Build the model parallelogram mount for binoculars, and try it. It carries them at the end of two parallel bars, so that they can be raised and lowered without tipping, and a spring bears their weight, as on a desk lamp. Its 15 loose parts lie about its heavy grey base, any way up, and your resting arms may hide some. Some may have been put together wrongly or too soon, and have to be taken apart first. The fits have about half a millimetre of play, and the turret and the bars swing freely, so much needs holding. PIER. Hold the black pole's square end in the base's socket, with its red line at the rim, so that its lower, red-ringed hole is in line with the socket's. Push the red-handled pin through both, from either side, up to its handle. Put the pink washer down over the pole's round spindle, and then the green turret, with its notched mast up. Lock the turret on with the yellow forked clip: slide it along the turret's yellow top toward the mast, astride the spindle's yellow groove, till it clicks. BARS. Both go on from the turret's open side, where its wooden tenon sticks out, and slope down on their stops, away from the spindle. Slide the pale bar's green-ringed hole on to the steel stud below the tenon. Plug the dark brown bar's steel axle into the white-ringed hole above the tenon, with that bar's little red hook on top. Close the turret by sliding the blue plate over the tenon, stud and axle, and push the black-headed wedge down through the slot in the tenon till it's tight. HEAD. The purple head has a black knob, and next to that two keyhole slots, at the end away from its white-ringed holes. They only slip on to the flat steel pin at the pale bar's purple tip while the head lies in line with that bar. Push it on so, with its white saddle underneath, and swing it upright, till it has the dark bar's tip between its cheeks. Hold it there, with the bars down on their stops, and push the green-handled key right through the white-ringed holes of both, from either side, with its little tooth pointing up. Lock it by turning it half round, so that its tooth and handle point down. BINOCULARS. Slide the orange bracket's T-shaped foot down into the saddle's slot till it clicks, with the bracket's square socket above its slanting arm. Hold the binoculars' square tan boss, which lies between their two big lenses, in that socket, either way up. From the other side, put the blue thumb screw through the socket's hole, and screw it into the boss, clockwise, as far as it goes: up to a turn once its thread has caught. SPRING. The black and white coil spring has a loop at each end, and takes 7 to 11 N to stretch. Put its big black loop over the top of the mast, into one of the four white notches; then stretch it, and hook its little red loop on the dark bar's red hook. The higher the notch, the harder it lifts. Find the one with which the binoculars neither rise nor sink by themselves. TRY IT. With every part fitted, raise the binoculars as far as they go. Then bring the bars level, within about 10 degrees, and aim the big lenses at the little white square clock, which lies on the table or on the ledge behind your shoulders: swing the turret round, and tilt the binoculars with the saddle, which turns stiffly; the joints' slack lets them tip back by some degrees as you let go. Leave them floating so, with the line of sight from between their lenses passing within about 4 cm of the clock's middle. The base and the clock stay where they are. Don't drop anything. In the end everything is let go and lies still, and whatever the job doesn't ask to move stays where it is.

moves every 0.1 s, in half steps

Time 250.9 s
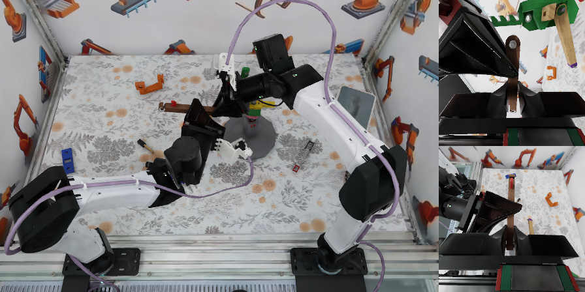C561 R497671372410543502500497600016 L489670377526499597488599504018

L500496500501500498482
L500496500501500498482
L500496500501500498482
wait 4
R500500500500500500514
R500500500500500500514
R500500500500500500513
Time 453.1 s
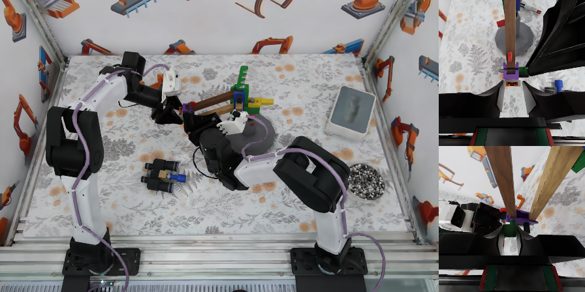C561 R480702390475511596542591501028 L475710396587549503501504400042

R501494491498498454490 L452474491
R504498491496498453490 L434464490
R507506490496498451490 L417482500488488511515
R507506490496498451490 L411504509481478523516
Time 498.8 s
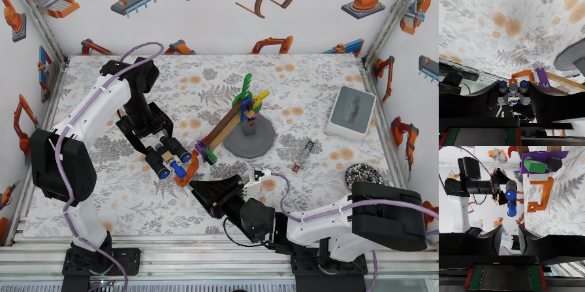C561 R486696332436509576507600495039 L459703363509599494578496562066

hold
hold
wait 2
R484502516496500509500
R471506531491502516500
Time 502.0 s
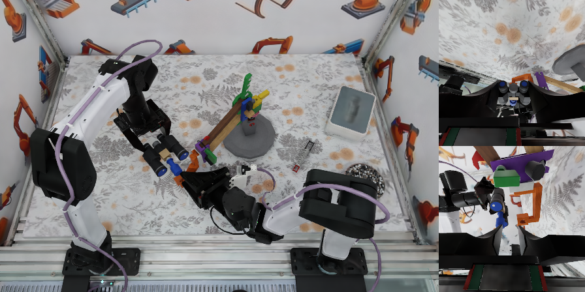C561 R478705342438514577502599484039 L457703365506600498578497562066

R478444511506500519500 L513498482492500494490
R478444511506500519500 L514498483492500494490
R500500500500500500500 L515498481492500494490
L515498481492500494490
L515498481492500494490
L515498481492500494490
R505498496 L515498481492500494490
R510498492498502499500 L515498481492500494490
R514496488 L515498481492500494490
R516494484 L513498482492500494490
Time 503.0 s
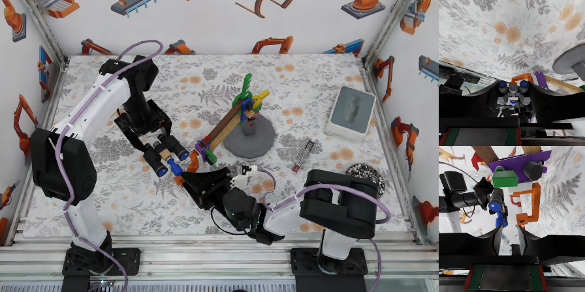C561 R479705342438514577502599483039 L458703365506600497578497562066

R515492486 L510498482493500495490
R514490483 L506498487495500497490
R514490480501500498500 L503500492
R511492484 L500500493
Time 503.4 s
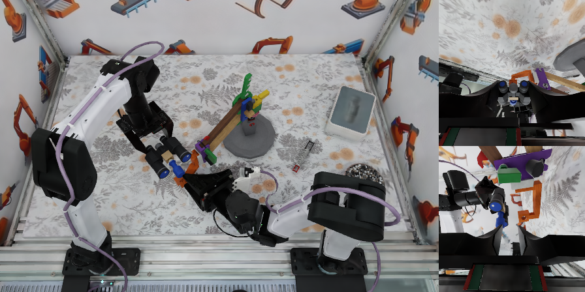C561 R480704340438514577501599483039 L460703363509599494579497561066

R508496489
R506498492 L495502504
R506498492 L495502504
R506498492 L495502504
R506498492 L495502504
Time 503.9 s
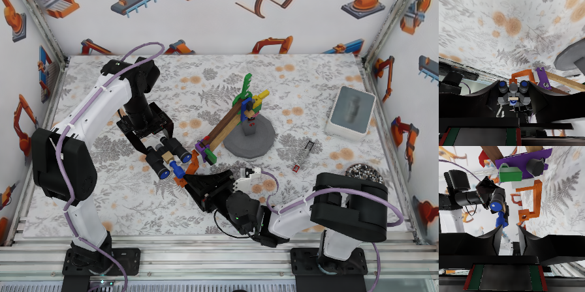C561 R481703340438514577501599483039 L460703363510599493579497562066

R506498495 L495500504
R504500498 L494500505
L493500507
L493500507
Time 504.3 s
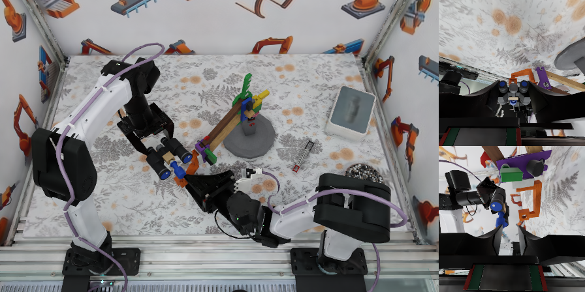C561 R481703339439514578502599483039 L460703362510599492578497562066

L493500507
L493500507
L493500507
L493500507
R506500495 L493500507
R510500490498502499500 L493500507
R509492487 L493500507
R505484486 L490500510
R502484490498500503500 L490500510
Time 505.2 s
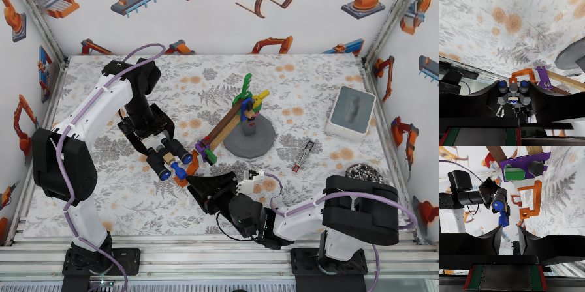C561 R483702338439514578502599484039 L460703362510599492579497562066

R500488490 L492500511
R497488491495498504500 L493500510
R496484492495498507500 L494500508
R492474494496498509500 L496500509
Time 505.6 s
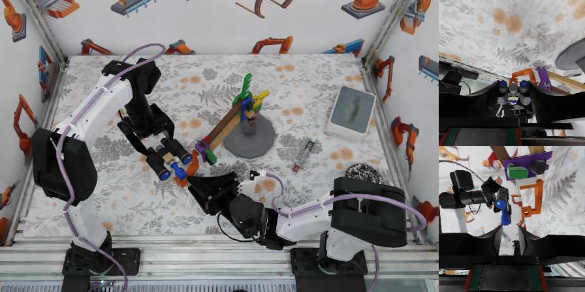C561 R483700337440515578502599483039 L460703362509599492579498562066

R487468494498498510500 L497500508
R487470494498498510500 L497500508
R486472495498498510500 L500498507
R487476498499498509500 L499498504
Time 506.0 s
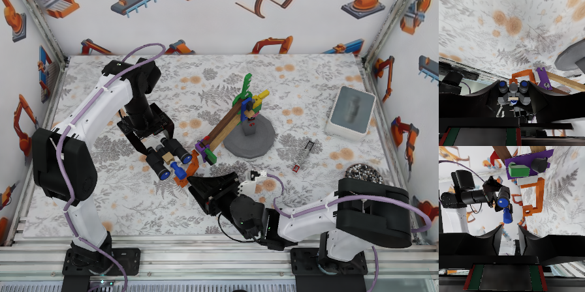C561 R484700336439515578502598483039 L460703362509599493579497562066

R487476498499498509500 L499498504
R486474500499498509500
R487474498500498510500
R487478498499498509500
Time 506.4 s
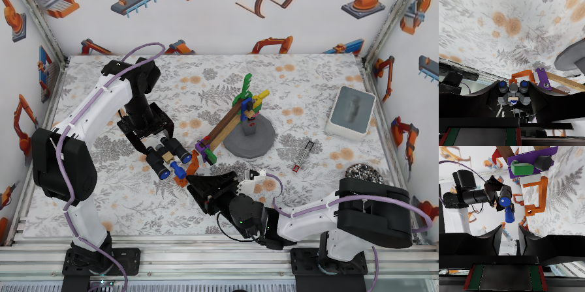C561 R483698337439514578500598482039 L460703363509599493579497561066

R492486497500498507500
R494490498
R497494498
R497496498
R497496498
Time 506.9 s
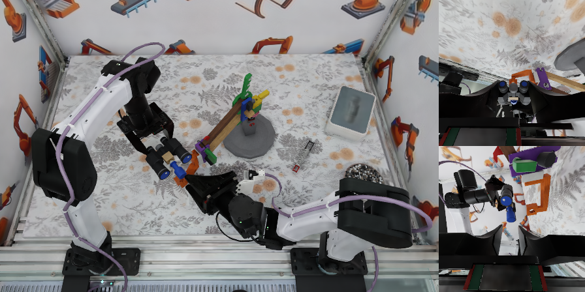C561 R482697336439513578498598482039 L460703363509599494579497561066

R497496498
R497496500
hold
hold
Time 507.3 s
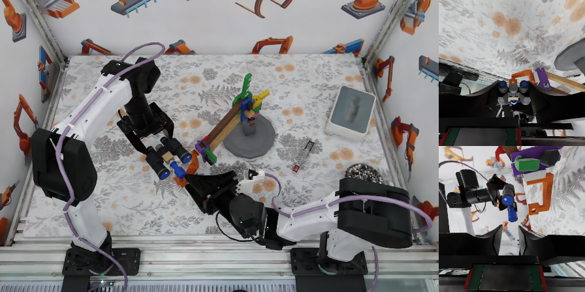C561 R482696336438512578497598482039 L460703363509599494579497561066

hold
R500504500
R500504500
R500506500
R497502500
R496498502502498501500
R495500504
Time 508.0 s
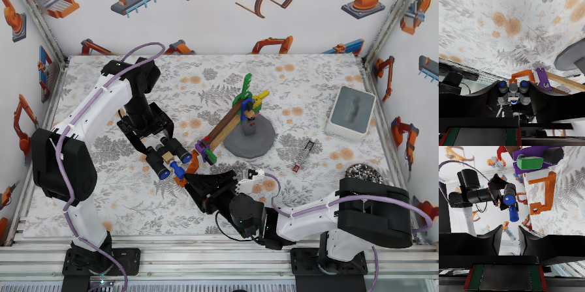C561 R481695336438511578495598483039 L460703363509599494579497561066

R495504504504498501500
R495508504
R497506505
R497504508
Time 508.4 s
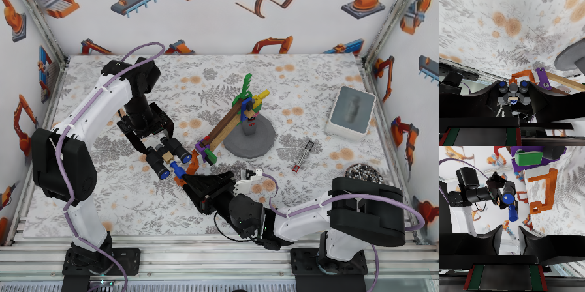C561 R480696336437510577494598483039 L460703363509599494579497561066

R497504508506500499500
R498508510
R498508510507500497500
R499510512505502496500
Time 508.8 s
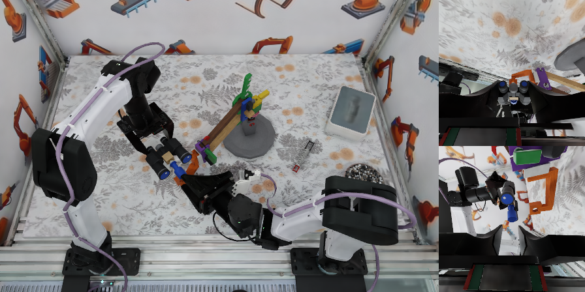C561 R479696336437508577493598483039 L460703363509599494579497561066

R501514513505502493500
R497512515505500493500
R492508519505498493500
R488506521505498493500
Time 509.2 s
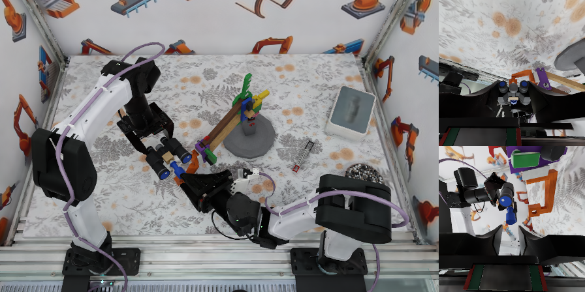C561 R479697338437508577493598484039 L460703363509599494579497561066

R486506520503498495500
R489508516505500493500
R490510518503500492500
R494510515503500492500
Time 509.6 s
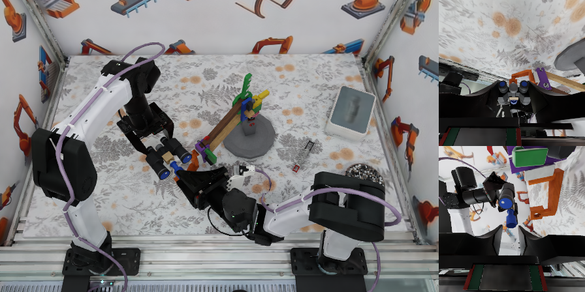C561 R476697340436508577493598484039 L460703363509599494579497561066

R496510519503502492500
R496514519503502492500
R497516518503502492500
R500516514503502492500
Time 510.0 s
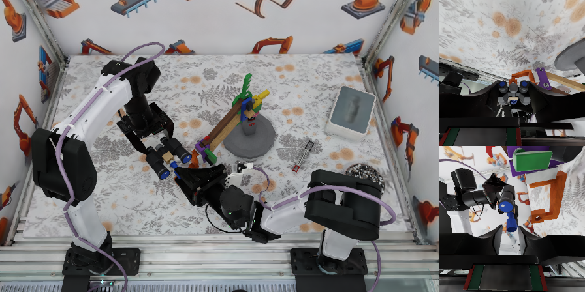C561 R475697342437508577493598484039 L460703363509599494579497561065

R502510511503500492500
R501508508505500493500
R501506508505500493500
R503508507503500492500
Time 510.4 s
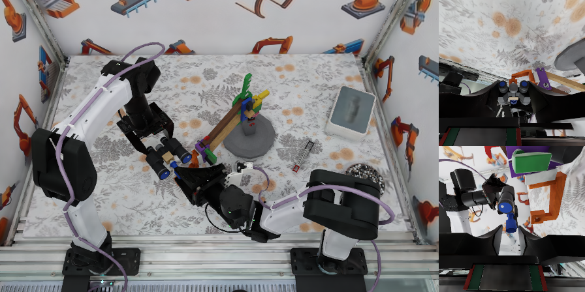C561 R475698342437508577493598484039 L460703363509599494579497561065

R503508507502502494500
R503508507502502494500
R502508504
R502508504
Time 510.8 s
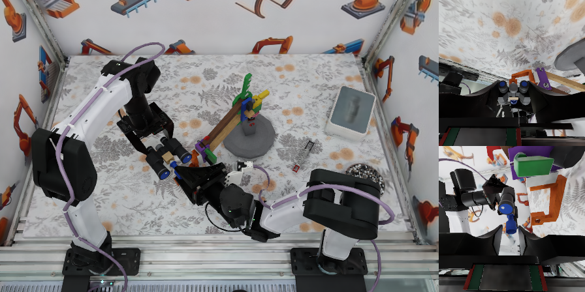C561 R475698343437508577494599485039 L460703363509599494579497561065

R502508501
R500506500
R500506500
R500506500
R500506500
R501504498
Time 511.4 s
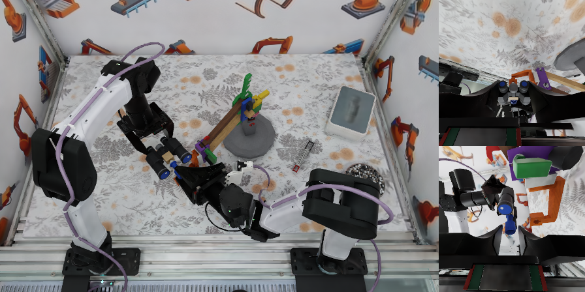C561 R475698343437508577495599485039 L460703363509599494579497561065

hold
hold
hold
hold
